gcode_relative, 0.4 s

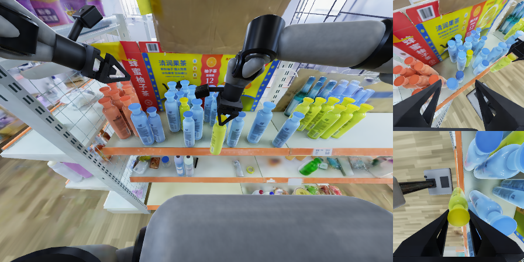R 406 -28 201, -2 16 -99, 100 -8 -3, 38. L 440 288 344, 63 -44 -64, -57 -82 0, 69. Base. Camera 66 60 494, 69 0 -72, 1 -100 0

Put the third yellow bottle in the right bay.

T1 G91 G1 X-21.7 Y-118.3 Z5.0 A-0.8 B-0.3 C-3.1 S0.0
T2 G91 G1 X0.0 Y0.0 Z0.0 A0.0 B0.0 C0.0 S70.3
